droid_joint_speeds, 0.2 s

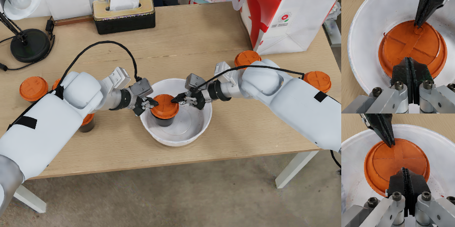R joints 32 54 -76 68 72 -18 -39, 657 -20 122, 26 73 -64, 94 -33 0, 0. L joints -49 -62 102 -68 -89 17 39, 655 34 117, 23 -61 -76, -93 -35 0, 0. Camera 175 54 1004, 44 -6 -89, -13 -99 0

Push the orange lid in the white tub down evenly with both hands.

[-0.05, 0.00, -0.01, 0.00, -0.01, 0.05, 0.02, 1.00, 0.04, 0.00, 0.01, -0.01, 0.00, -0.03, -0.03, 1.00]
